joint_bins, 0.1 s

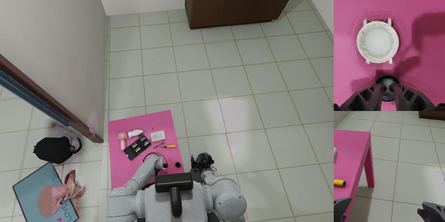R joints -138 -76 86 -108 9 4 -3, 254 -202 173, 80 11 -59, 14 -99 0, 79. L joints 89 -72 -43 -75 61 28 -58, 220 92 15, 0 0 -100, -99 16 0, 10. Camera 23 14 1504, 40 -2 -92, -8 -100 -2

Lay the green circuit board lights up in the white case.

128 128 128 128 128 128 128 255 127 131 130 123 129 124 124 26
